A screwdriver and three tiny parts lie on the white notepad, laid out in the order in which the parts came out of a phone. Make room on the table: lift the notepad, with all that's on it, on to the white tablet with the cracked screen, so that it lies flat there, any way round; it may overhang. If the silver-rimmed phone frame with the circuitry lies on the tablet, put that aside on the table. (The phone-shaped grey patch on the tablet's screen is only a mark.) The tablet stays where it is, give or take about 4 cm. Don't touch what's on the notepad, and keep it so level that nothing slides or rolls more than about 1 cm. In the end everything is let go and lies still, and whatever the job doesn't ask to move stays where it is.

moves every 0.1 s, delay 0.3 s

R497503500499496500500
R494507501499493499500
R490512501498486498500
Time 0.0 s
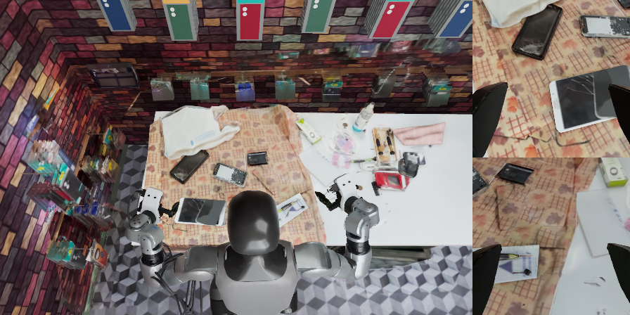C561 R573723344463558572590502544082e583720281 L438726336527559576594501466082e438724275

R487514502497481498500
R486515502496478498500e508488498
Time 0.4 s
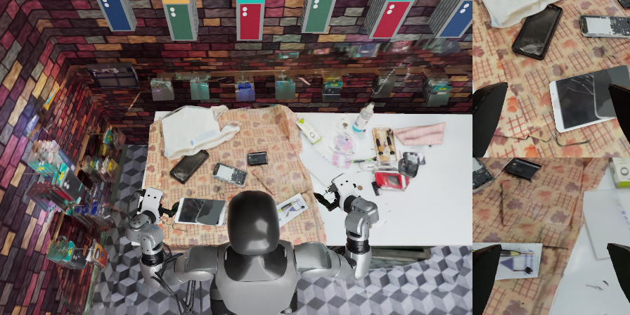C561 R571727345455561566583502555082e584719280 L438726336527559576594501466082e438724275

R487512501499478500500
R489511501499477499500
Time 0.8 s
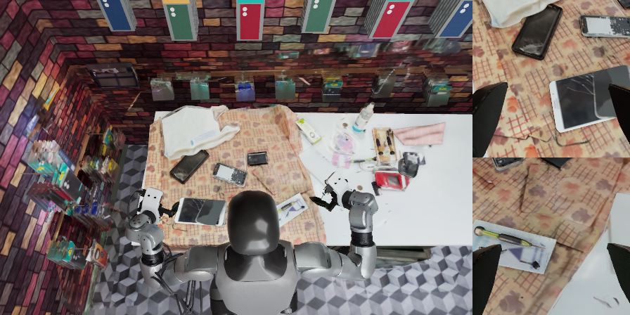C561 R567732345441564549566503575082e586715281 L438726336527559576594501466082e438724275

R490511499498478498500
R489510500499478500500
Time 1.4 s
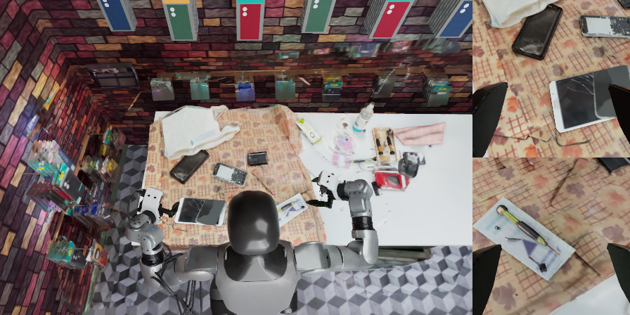C561 R561738345429567521532504595082e587711290 L438726336527559576594501466082e438724275

R491511496499478498500
R491512495500478497500
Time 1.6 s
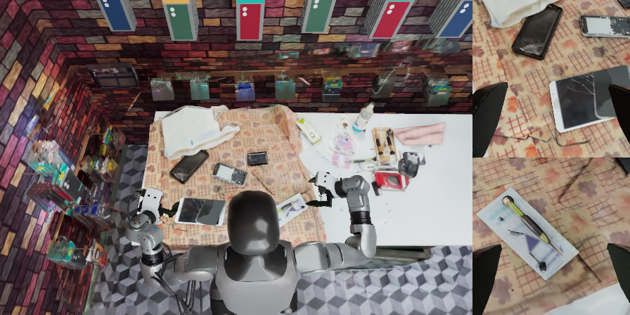C561 R560741345429569511519504598082e587709293 L438726336527559576594501466082e438724275

R492513493500479496500
R490514492500479496500
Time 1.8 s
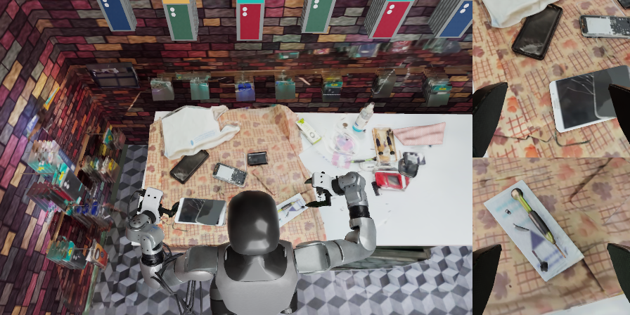C561 R558743345429571501505504600082e586707297 L438726336527559576594501466082e438724275

R490513493501479495500
R488514492502480495500
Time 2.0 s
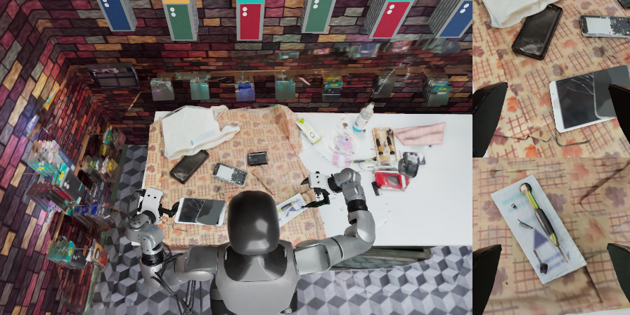C561 R556745344431572492492504600082e585705301 L438726336527559576594501466082e438724275

R486515491503480494500
R487514492505483494500
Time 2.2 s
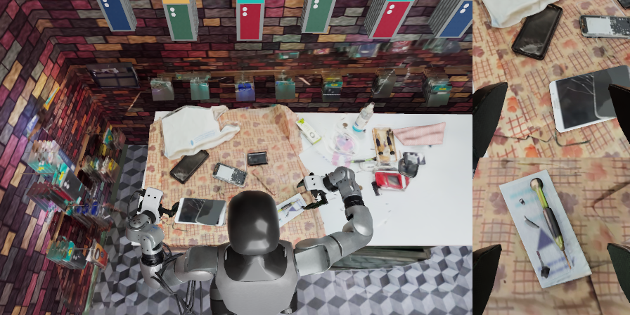C561 R554748343436575483479504598082e584704304 L438726336527559576594501466082e438724275

R487509494506485495500
R489506496506489496500e499490506
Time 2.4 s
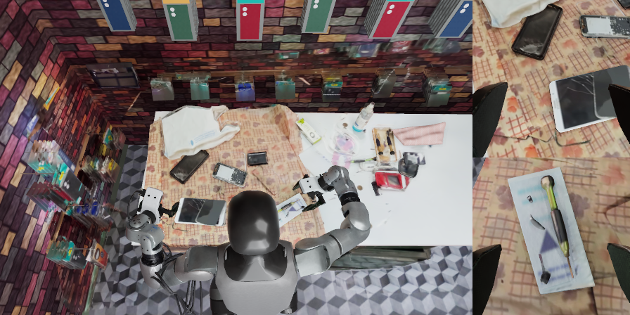C561 R552751340440577476468505595082e583705306 L438726336527559576594501466082e438724275

R490504498505491497500e499488507
R493502498503495498500
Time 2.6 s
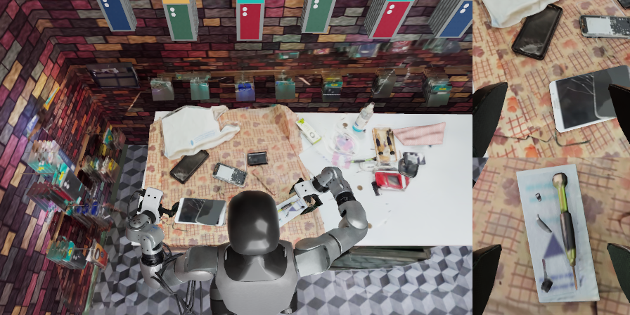C561 R550753339446579473460504591082e582705307 L438726336527559576594501466082e438724275

R492503497501497500500
R494500500502497499500
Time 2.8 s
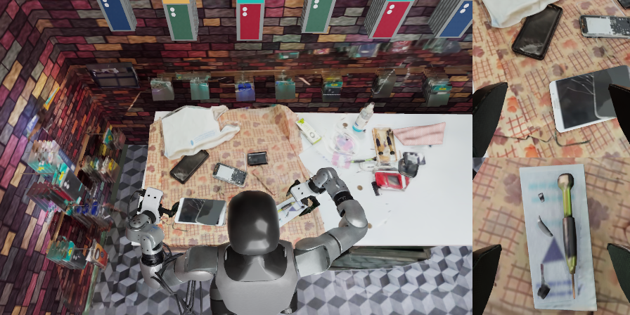C561 R549754338450582472454502589082e582704308 L438726336527559576594501466082e438724275

R494500501503497499500
R493501501504497499500
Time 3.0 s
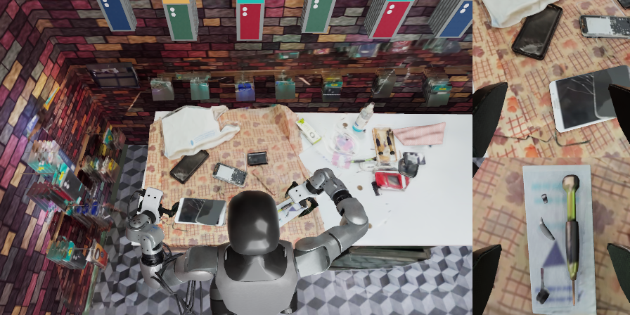C561 R548756337451582471452503588082e582703308 L438726336527559576594501466082e438724275

R492501501504497499500e500492504
R495500501503498499500e500491504
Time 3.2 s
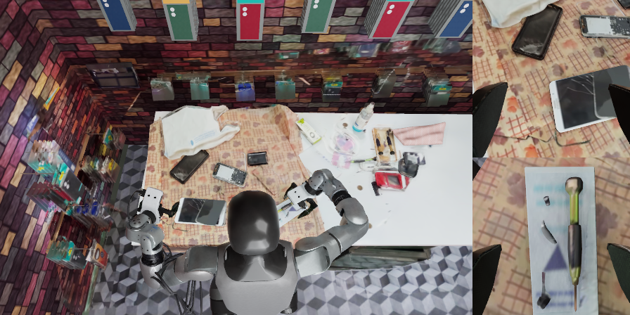C561 R547756336453583470450503587082e582703308 L438726336527559576594501466082e438724275

R498498501
R497497502
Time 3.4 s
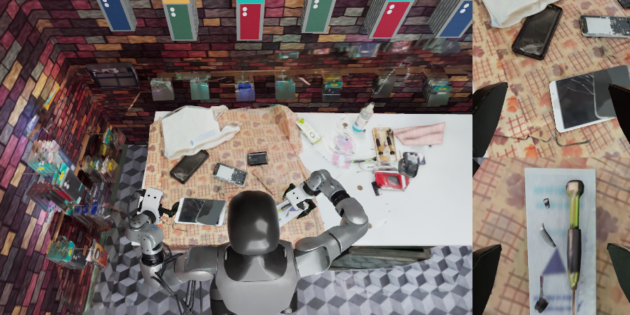C561 R546757336454584471449501586082e582702309 L438726336527559576594501466082e438724275

R498495504
R497495505
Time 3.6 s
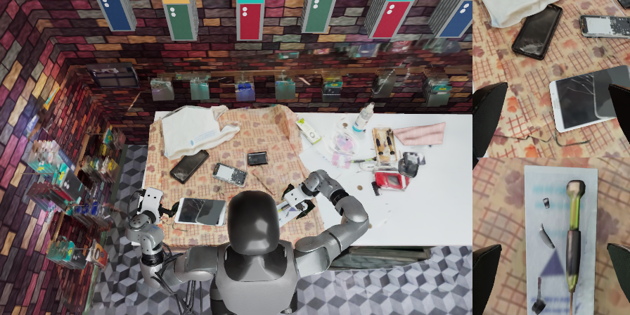C561 R546758335456585471448502585082e582701309 L438726336527559576594501466082e438724275

R497494505
R497494505
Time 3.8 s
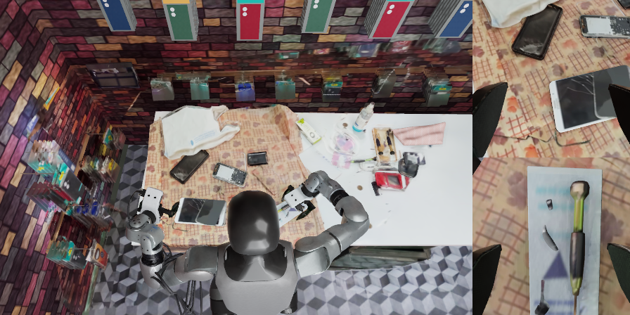C561 R546758335456585471448502585082e582701309 L438726336527559576594501466082e438724275

R498495505
R498495506
R498495506
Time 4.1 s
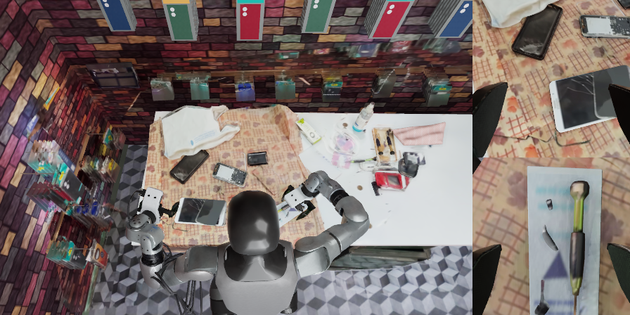C561 R546758335456585470448502585082e582701309 L438726336527559576594501466082e438724275

R498495505
R498495505
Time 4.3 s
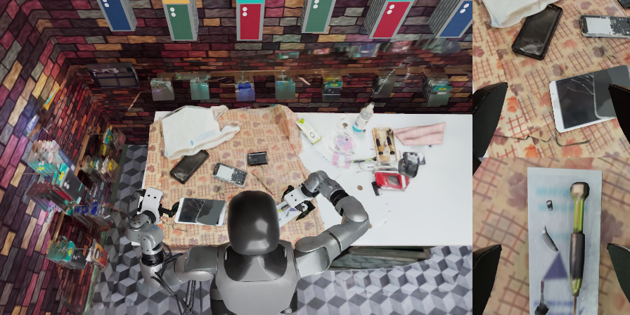C561 R546758335456585471447502585082e582701309 L438726336527559576594501466082e438724275

R498495505
R498495506
R498495506
R498495505
R497495505
R498495505
R498495505
R498495506
R498495505
R498495505
R498495505
R498495505
R498495506
R498495505
R496499508
R493503512
R494508511502502501500
R497510509
R499507507
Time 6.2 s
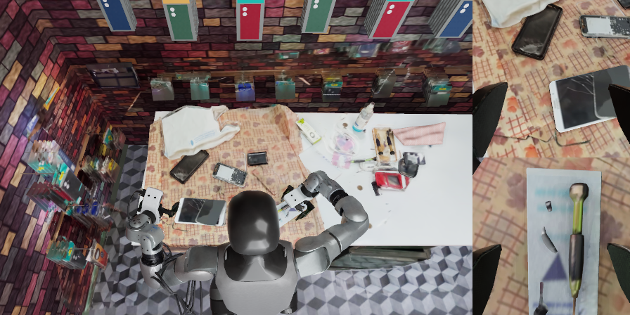C561 R544759336455584470447502585082e581702310 L438726336527559576594501466082e438724275

R499506505
R500506504
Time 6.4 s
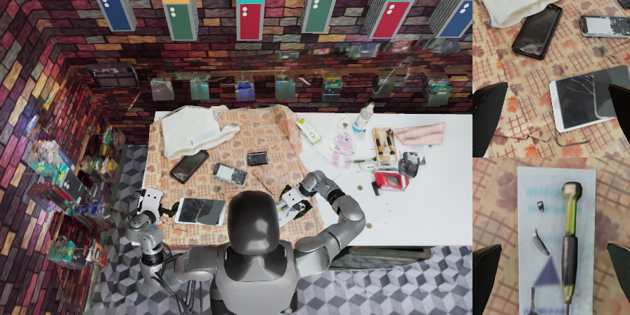C561 R544761337455584471449502586082e580703311 L438726336527559576594501466082e438724275

R500506503
R499505504
